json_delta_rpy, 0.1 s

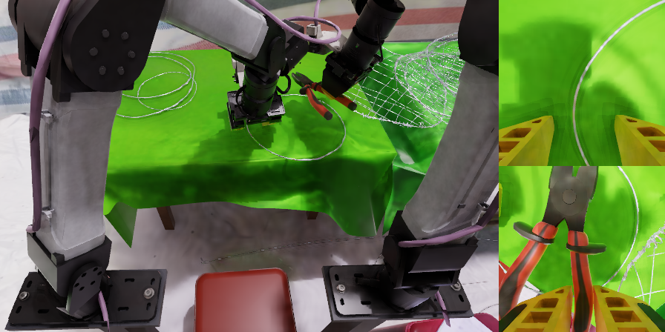R 365 -188 94, 10 19 -98, 70 -71 -6, 16. L 350 -21 24, 36 5 -93, 19 -98 2, 47. Camera -136 12 473, 63 -4 -78, -3 -100 3

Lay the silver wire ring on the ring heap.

{"right": {"grip": 0.00}, "left": {"position": {"x": 0.1, "y": 0.2, "z": -2.8}, "grip": 0.49}}
